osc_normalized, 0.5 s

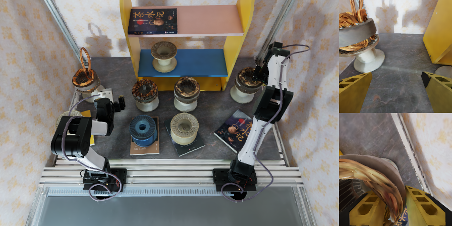R 459 -476 132, 19 -12 -97, -46 -89 2, 31. L 389 317 88, 91 15 -38, 16 -99 -2, 93. Camera -177 -13 949, 48 1 -87, 0 -100 -1

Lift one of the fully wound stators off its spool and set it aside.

[0.003, -0.003, 0.045, -0.008, -0.022, -0.006, 1.00, 0.000, 0.000, 0.000, 0.000, 0.000, 0.000, -1.00]
